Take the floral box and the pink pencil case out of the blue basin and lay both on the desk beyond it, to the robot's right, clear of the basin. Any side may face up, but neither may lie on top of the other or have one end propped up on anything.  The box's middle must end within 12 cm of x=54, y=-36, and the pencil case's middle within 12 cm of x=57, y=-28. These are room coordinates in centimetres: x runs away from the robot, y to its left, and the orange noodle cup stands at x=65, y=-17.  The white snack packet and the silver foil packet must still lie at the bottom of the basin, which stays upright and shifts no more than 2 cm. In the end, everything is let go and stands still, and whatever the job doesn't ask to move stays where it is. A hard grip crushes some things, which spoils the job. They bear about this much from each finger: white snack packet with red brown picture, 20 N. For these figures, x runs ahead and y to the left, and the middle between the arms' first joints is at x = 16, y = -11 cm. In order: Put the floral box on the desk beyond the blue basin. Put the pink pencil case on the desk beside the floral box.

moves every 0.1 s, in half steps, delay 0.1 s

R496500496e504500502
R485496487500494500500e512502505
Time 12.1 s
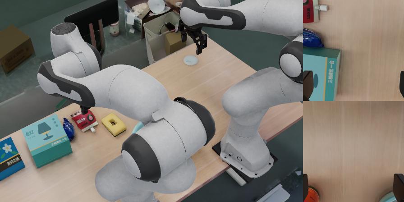C549 R540749538501600502558501418085e610667441 L437749463498600500559501420085e510666368

R471492473500486500500e525502513
R460488458500480500500e539504520
R454486448500476500500e547506530
R449484436500472500500e552506540
R447484426500470500500e554508550
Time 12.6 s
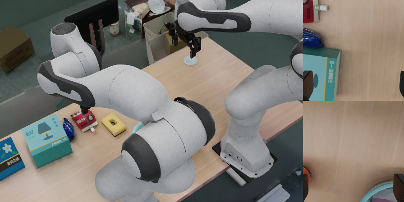C549 R530747528500600502571501430085e617668446 L437749463498600500559501420085e510666368

R450482420500468500500e553508560
R454482414498466500500e549508568
R460484412498466498500e543508576
R466484411498466498500e536508582
R472486413500466500500e528510583
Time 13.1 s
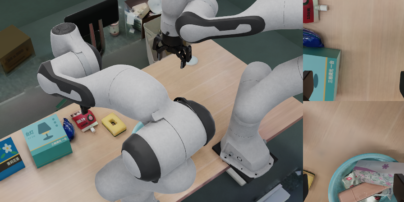C549 R518742506500600501590501456085e629670461 L437749463498600500559501420085e510666368

R480486417500470500500e522512579
R487490425500472498500e511510576
R491492436498476498500e503506570
R494494450498480500500e499506556
R498494464500486500500e500506540
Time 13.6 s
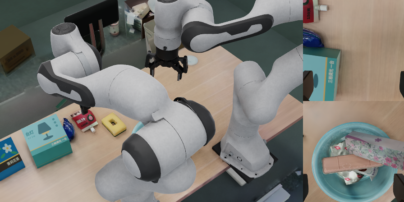C549 R513740486500600500598500481085e633672479 L437749463498600500559501420085e510666368

R501498480500492500500e499504524
R500500494e497500512
hold
hold
hold
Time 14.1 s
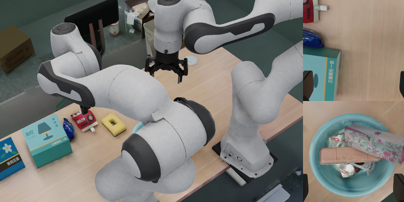C549 R513739482500600500599500486085e633672484 L437749463498600500559501420085e510666368

hold
R502510496500490496500
R502520492500482492500
R501532488497474486500
R499536486497468484500
R503542484497462482500
R503546482497458482500
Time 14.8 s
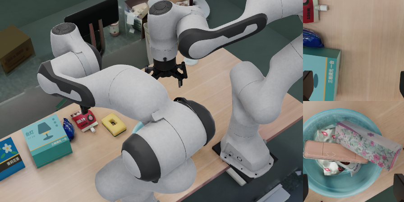C549 R514746479510600499599490509085e626669487 L437749463498600500559501420085e510666368

R503552480495454478500
R503556480495452478500
R501556478495450478500
R501554478495450478500
R503556482495450478500
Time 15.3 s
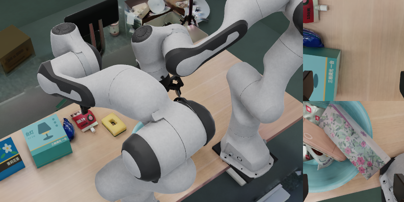C549 R516760473529596504581473552085e611663488 L437749463498600500559501420085e510666368

R503558484495450478500
R507558488495450478500
R510558492497450478500
R510556500497454480500
R512552501495456482500
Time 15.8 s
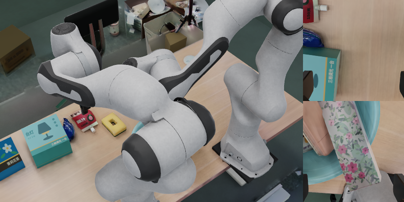C549 R518775470543588518541463583085e593659483 L437749463498600500559501420085e510666368

R512544507495462484500
R512538507497468486500
R510530508497476488500
R508524508498480490500
R502512506498490496500
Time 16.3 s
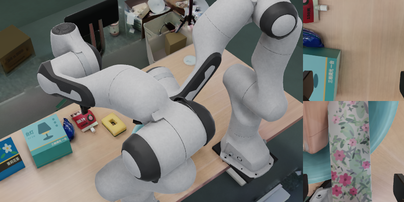C549 R522785471547583530509462592085e584659478 L437749463498600500559501420085e510666368

R500504502
hold
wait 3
R512524507500498504500
R525548513500496506500
R535564520500496506500
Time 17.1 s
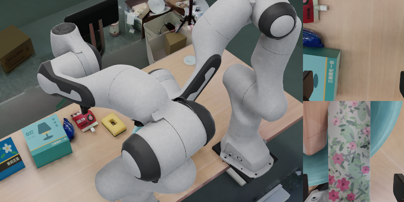C549 R523788472546583531506463593085e583659478 L437749463498600500559501420085e510666368

R531562523500498504500
R519546519
R515540515
R510528510
R508522510
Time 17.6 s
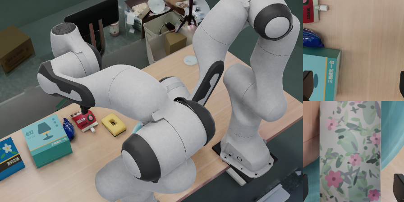C549 R530801477544584532505463593085e581659477 L437749463498600500559501420085e510666368

R504512506500500502460
R500504504500500502460
R498500502500500500460
R500500502500500500460
R500500502500500500460
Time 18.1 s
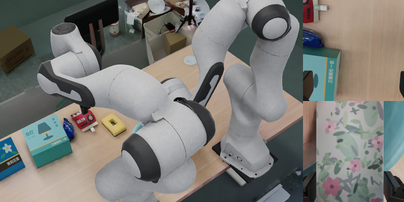C549 R531803477543584532505463593059e580659476 L437749463498600500559501420085e510666368

R500500502500500500460
R500500502500500500460
R500502500500500500460
R502486500500500500460
R504472498
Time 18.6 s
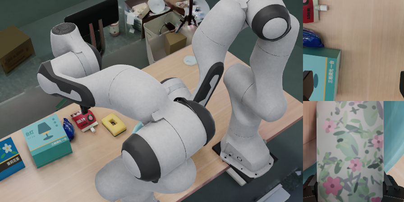C549 R531803478543584532505463593051e581659477 L437749463498600500559501420085e510666368

R508446498
R510432496
R512414495
R514404493
R512416495
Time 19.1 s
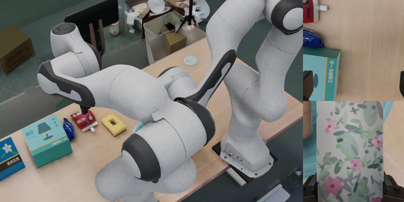C549 R533787477543585532505463593051e595660485 L437749463498600500559501420085e510666368

R510436494
R506474496
R502492496
hold
hold
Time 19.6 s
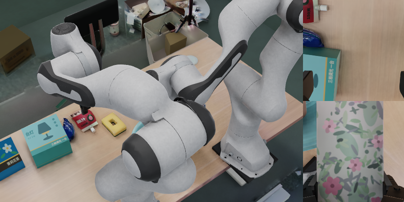C549 R534776476543585532505462593051e606663491 L437749463498600500559501420085e510666368

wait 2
R495498518494490502490
R490494539490478504490
R489494569482468511490
R492494582479462513490
R494500596475456515490
R499502600475452513490
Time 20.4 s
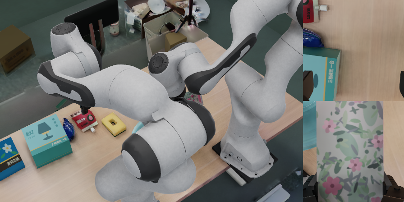C549 R532775490529591529482475595051e620670497 L437749463498600500559501420085e510666368

R504508600473452515490
R508510600473452515490
R514516597473452515490
R520520595475452513490e580598508
R526524591475452513490e566596507
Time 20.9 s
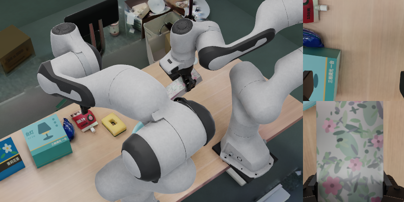C549 R534777516507599513444493582051e646691501 L437749463498600500559501420085e510666368

R528526589473450515490
R532536587473452515490
R532544583475452513490
R525562571476456511490
R519574565478462511490
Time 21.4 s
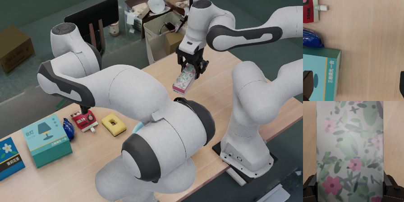C549 R542786538493599489414500551051e658711503 L437749463498600500559501420085e510666368

R512596551488478507490
R510610542496494502490
R501600518
R498584508
R496560504
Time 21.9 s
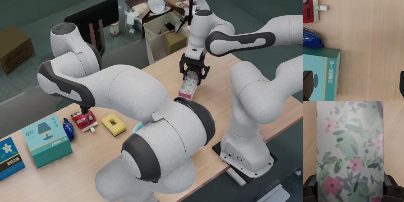C549 R546810549492598480408500539051e657719511 L437749463498600500559501420085e510666368

R496550500
R494536498
R494530498
R494522498
R496518496
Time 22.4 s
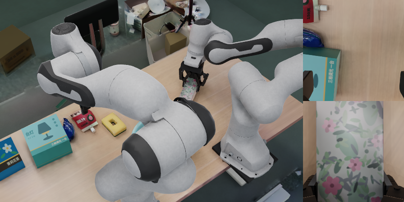C549 R546821549492598481408500539051e655723515 L437749463498600500559501420085e510666368

R496510496
R496504498
R496502498
R496502498
R496502498
R496502498
R496502498
R498502498
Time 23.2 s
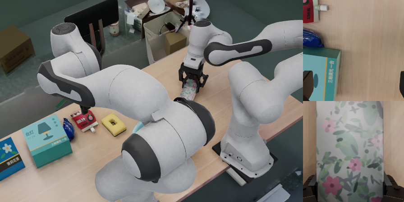C549 R546822549492598481408500539051e655723515 L437749463498600500559501420085e510666368

hold
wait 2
R500502498500500500522
R500502498500500500522
R500500498500500500522
R498498500500500500515
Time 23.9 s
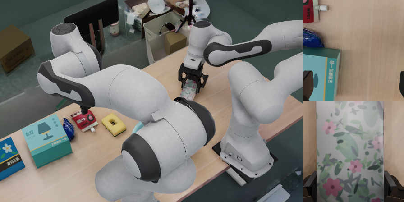C549 R546823549492598481408500539062e655723515 L437749463498600500559501420085e510666368

R502476506500500500507
R504458508
R502424496498510494500
R497408484496520490500
R486394461493530488500
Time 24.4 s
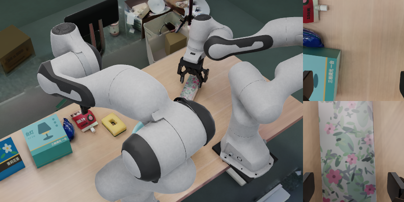C549 R545812549492598480410502544073e655720513 L437749463498600500559501420085e510666368

R480392451493536486500
R473402431493538486500
R466412419491538484500
R458438406491536486500
R453456400491536486500
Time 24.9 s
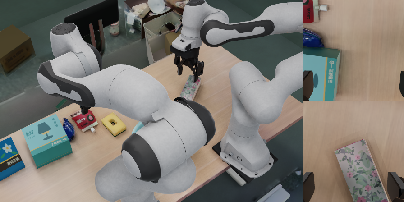C549 R538788534496597476431515571073e652708511 L437749463498600500559501420085e510666368

R449480390493538486500
R447494390493538486500
R445502390493538486500
R445504392491538486500
R445504392493538486500
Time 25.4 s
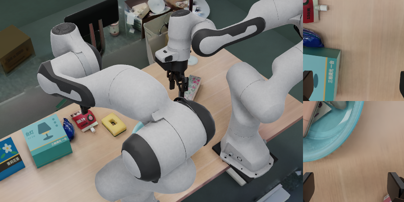C549 R524784506499595470463527589073e642699517 L437749463498600500559501420085e510666368

R445506392493538486500
R447506394493536486500e418462536
R449506398493534486500e411466532
R458504420494528490500
R467504441496522492500
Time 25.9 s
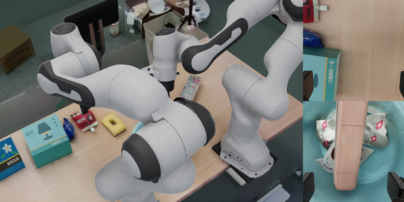C549 R511785478500594465497535594073e623690525 L437749463498600500559501420085e510666368

R485504477498510496500
R498502494
hold
hold
hold
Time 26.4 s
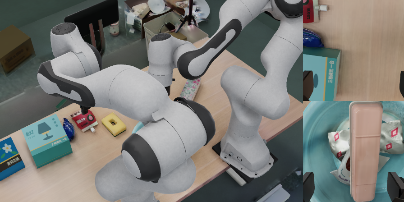C549 R508786473499593464505536593073e616686526 L437749463498600500559501420085e510666368

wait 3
R502526496496500502500
R504552492494500504500
R502584492496500506500
R500594492498500504500
R496582492
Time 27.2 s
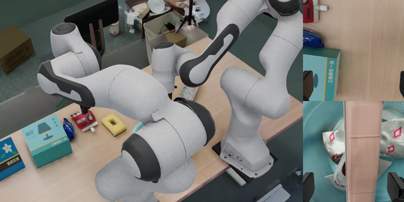C549 R509797472497592460504540592073e611685526 L437749463498600500559501420085e510666368

R494566490e423496515
R492546490e443504517
R496538492
R496526492
R496522494
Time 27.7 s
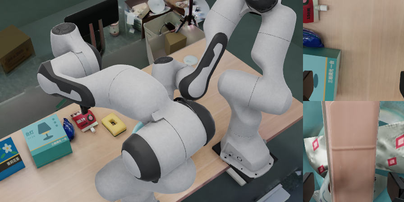C549 R509811469497591460503540591073e596684529 L437749463498600500559501420085e510666368

R496512496502500502460
R498506502500500502460
R498502504500500500460e506508508
R500502502500500500460
R498500500500500500460
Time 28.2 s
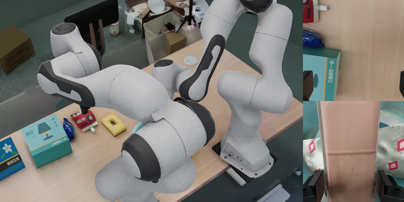C549 R509813469497591460503540591050e592683529 L437749463498600500559502420085e510666368

R500500502502500500460
R500500502502500500460
R500500500502502500460
R500486500
R500472500
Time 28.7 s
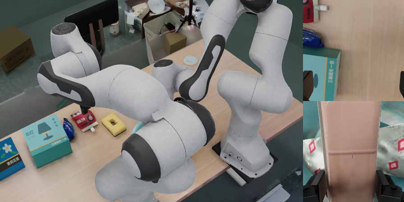C549 R508813469497592460503540592047e593684530 L437749463498600500559502420085e510666368

R500450500
R502438500
R502420500e590528506
R502410500e592536506
R502420500
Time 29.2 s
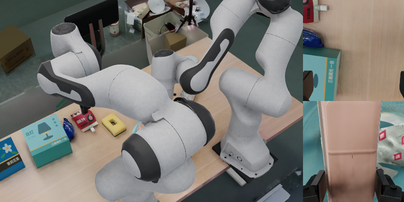C549 R508799469496592461503539592047e607686529 L437749463498600500559502420085e510666368

R502438500
R500470498
R500488496
hold
hold
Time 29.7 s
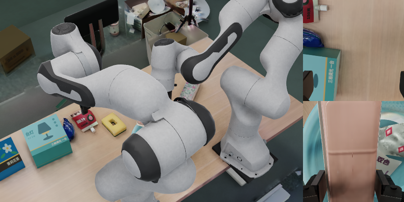C549 R508789469496592461504539592047e616690529 L437749463498600500559502420085e510666368

hold
hold
R501498526504488500490
R504498550510476500490
R510498588516464499490
R513498602520456501490
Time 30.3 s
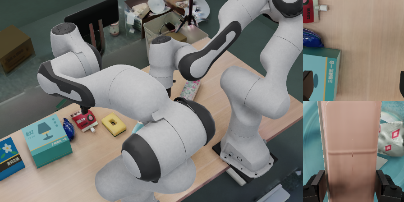C549 R509789474500593464495536593047e616690529 L437749463498600500559502420085e510666368

R517500613522452499490
R513500616522450499490
R513500616524450499490
R513502618524450501490
R515502617524450501490e518506495
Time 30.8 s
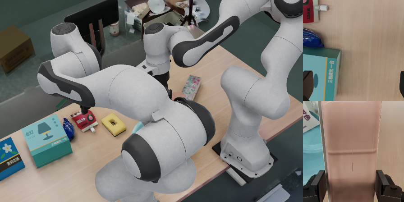C549 R512789505511599489450516585047e618690528 L437749463498600500559502420085e510666368

R515502617524450501490
R513506616522450499490
R513512614522450499490
R513534610522452501490
R511554604522452503490
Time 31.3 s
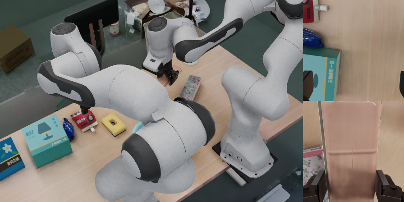C549 R516791536511598516416501554047e622692527 L437749463498600500559502420085e510666368

R509586576512472501490
R505602558504494500490
R495594532
R491580518
R496558502
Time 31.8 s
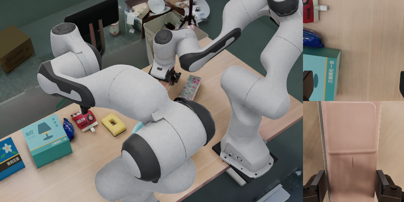C549 R518812551507597524408497540047e620697533 L437749463498600500559502420085e510666368

R500550502
R498534502
R496528502
R496520502
R498516502
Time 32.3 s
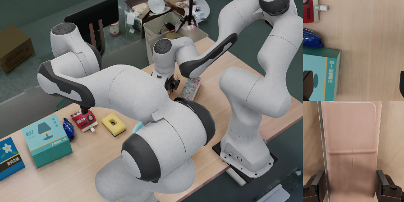C549 R518822552507597524408497539047e616701537 L437749463498600500559502420085e510666368

R498508502
hold
hold
hold
R498500500500500502526
